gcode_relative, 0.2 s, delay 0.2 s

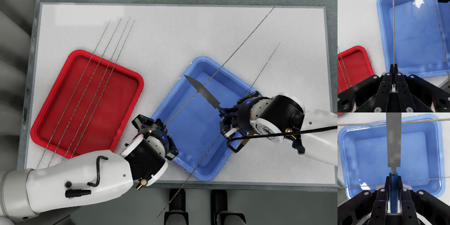R 389 -26 161, 16 28 -95, 75 -66 -7, 16. L 353 139 158, 39 -13 -91, -68 -70 -19, 4. Camera 290 113 837, 15 1 -99, 2 -100 -1

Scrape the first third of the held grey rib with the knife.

T1 G91 G1 X18.2 Y-17.1 Z-1.1 A0.0 B0.0 C0.0 S0.0
T2 G91 G1 X0.0 Y0.0 Z0.0 A0.0 B0.0 C0.0 S1.6
